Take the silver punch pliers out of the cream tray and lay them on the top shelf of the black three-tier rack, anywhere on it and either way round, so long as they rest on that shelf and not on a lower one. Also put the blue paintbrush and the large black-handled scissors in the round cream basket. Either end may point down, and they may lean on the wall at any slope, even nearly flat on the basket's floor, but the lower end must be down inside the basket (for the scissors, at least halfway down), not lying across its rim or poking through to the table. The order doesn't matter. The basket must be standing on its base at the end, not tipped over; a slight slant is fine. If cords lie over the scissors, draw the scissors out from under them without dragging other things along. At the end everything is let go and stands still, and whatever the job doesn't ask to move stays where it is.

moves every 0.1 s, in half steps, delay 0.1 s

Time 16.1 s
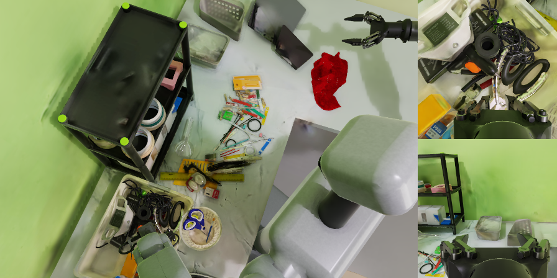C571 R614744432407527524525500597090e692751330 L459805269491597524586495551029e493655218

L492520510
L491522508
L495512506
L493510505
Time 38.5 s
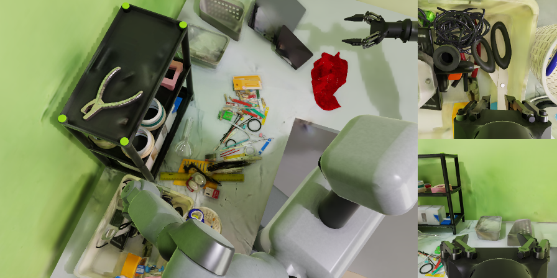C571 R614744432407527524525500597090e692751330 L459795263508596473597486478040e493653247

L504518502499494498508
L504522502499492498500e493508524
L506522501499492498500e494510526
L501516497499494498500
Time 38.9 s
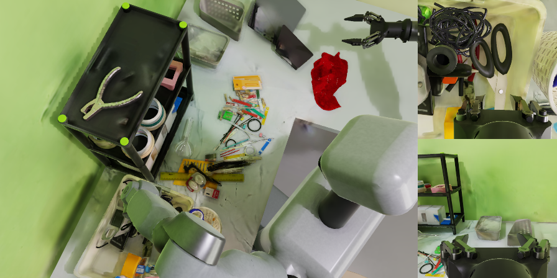C571 R614744432407527524525500597090e692751330 L460800264511596473597484483047e490656250

L501514497499494498500
L502514499500494500500
L503516501500494500500
L504516499499494498500e496508519
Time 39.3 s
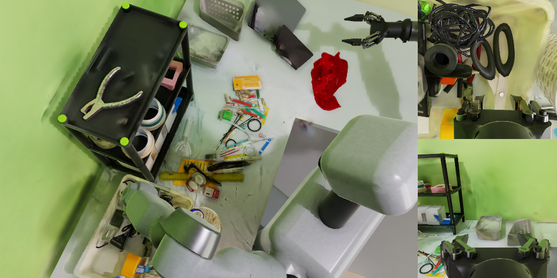C571 R614744432407527524525500597090e692751330 L461802263512595473598484487047e488657252

L503510501e502504521
L497502499
hold
hold
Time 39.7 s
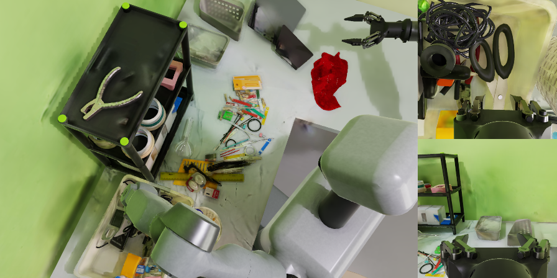C571 R614744432407527524525500597090e692751330 L462804263513595473598483489047e488658255

hold
L499506498
L501510497
L502510496
L504512495
L505514494
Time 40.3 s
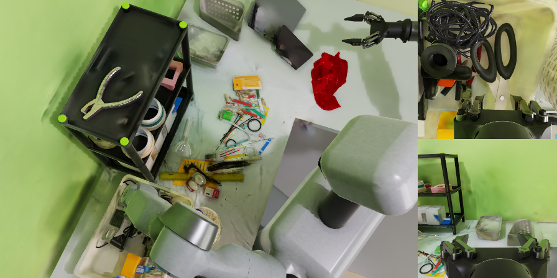C571 R614744432407527524525500597090e692751330 L461805263513595473598484488047e487659255

L507512495
L507512495
L507514495
L508512494
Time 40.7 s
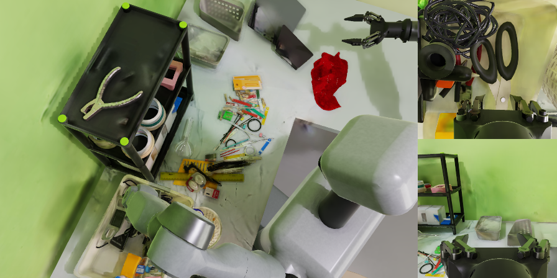C571 R614744432407527524525500597090e692751330 L461808262513595473598484489047e486660256

L508512494
L507512495
L507510495
L505506497
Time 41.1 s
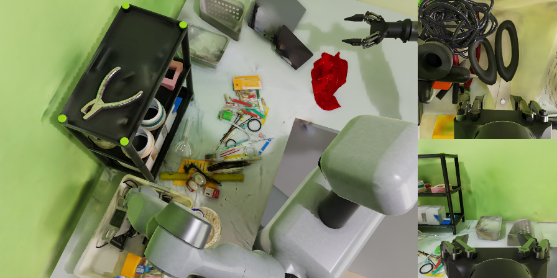C571 R614744432407527524525500597090e692751330 L462810262513595473598484489047e485661256

L505502497
L505502497
L503502498
hold
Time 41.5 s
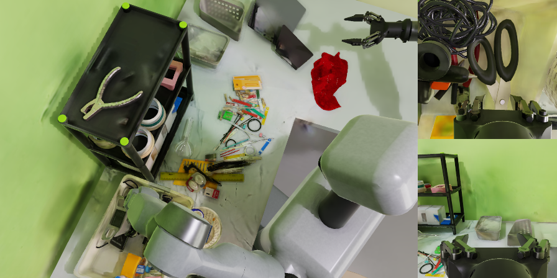C571 R614744432407527524525500597090e692751330 L462810261513595473598483489047e484661256

hold
L502500499500500500460
L502500499500500500460
L502500499500500500461
L500500500500500500461
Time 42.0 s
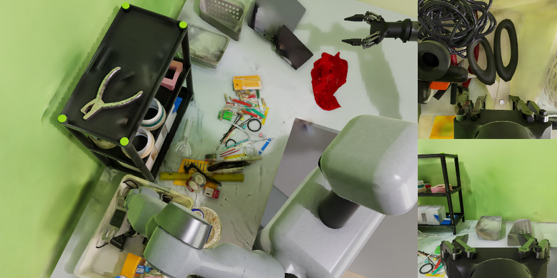C571 R614744432407527524525500597090e692751330 L462810261513595473598483489040e484661256

L500500500500500500461
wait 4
L499490498492500498490
L498478497482502495490
L490480485482504495490
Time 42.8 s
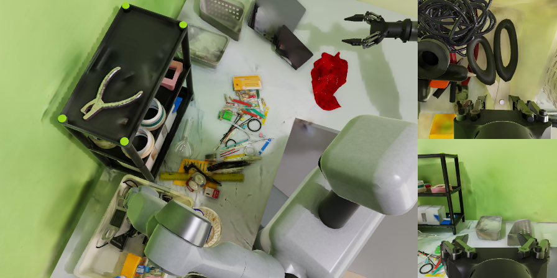C571 R614744432407527524525500597090e692751330 L462808260515593467598481490040e485662258

L485486474488504496490
L479490459491504497490
L477492453493504500490
L473492443
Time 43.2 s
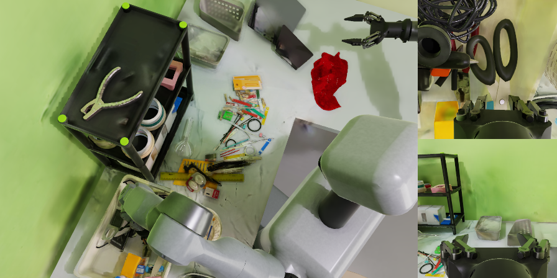C571 R614744432407527524525500597090e692751330 L459806253516590459597478488040e485662260

L472488437501504502490
L482490459
L485456486517502500490
L479420495532506500490
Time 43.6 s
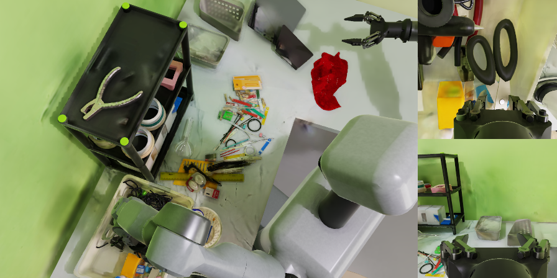C571 R614744432407527524525500597090e692751330 L455803245515591462596478485040e486659253

L474402494536504502490
L482406498536504500490e566462358
L491414508538504498490e558478366
L500422522539502497490
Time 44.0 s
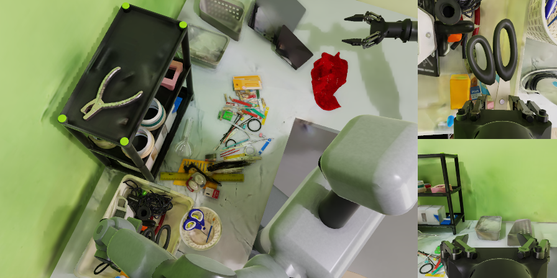C571 R614744432407527524525500597090e692751330 L452784245516598489595482475040e500650227

L508426526535502495490
L511428531534500494490
L516432535537500494490
L518434534537500494490
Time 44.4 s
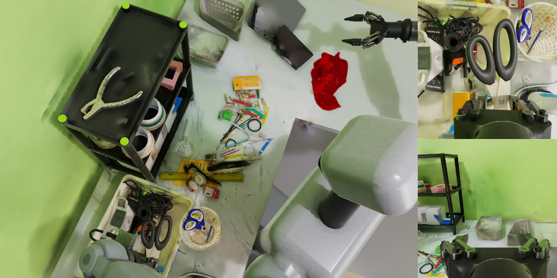C571 R614744432407527524525500597090e692751330 L456770252521597514594484469040e509650209

L532442536535502491490
L539446539535502491490
L549462539532504490490
L558474538527504489490
